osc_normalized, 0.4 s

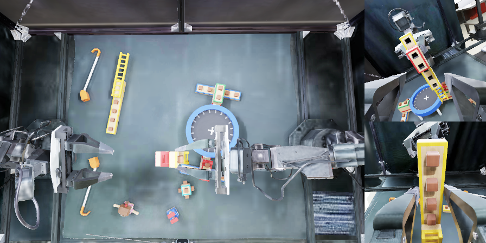R -22 2 310, 0 100 -1, 100 0 -1, 30. L -33 161 320, -12 -99 -6, -88 13 -45, 53. Camera 0 -7 853, 11 1 -99, 0 -100 -1

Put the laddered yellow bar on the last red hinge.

[0.001, 0.002, 0.000, 0.000, 0.000, 0.000, 1.00, 0.025, -0.079, 0.029, -0.053, 0.424, 0.092, -0.75]
